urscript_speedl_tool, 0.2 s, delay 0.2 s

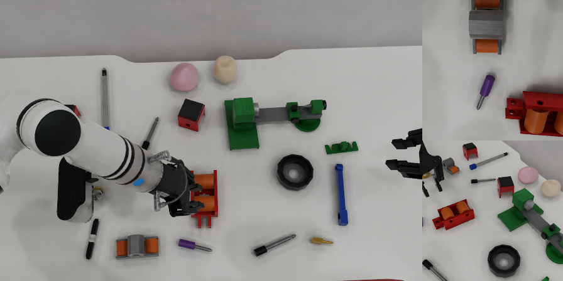R 296 606 278, -61 75 28, 41 0 91, 33. L -28 683 235, 47 88 5, -11 0 99, 26. Camera 796, 0 90 45, 100 0 0

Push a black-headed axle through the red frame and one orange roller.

speedl(in_tool([0.000, 0.000, 0.000, 0.00, 0.00, 0.00]), a=5) # right
rq_move(117) # right
speedl(in_tool([-0.072, -0.112, 0.035, -0.18, 0.06, -0.37]), a=5) # left
rq_move(145) # left
